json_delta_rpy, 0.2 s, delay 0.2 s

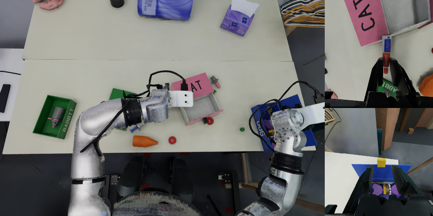R 355 -411 158, 30 -79 -54, -93 -36 0, 40. L 346 34 86, 28 -16 -95, -94 -23 -24, 14. Camera 146 34 691, 27 2 -96, 19 -98 3

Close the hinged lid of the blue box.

{"right": {"position": {"x": 4.0, "y": -10.8, "z": -7.6}, "rotation": {"roll": 0.6, "pitch": 0.3, "yaw": 0.3}, "grip": 0.48}, "left": {"grip": 0.00}}
